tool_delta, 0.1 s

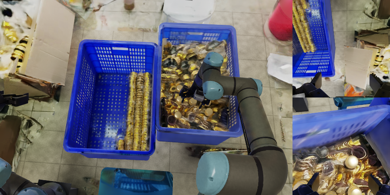R 225 1166 370, -18 93 -32, -95 -8 30, 88. L -473 822 297, 6 87 50, -99 1 11, 88. Camera 1550, 0 94 33, 100 0 0

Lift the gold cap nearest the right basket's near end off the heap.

R498530554508508502500
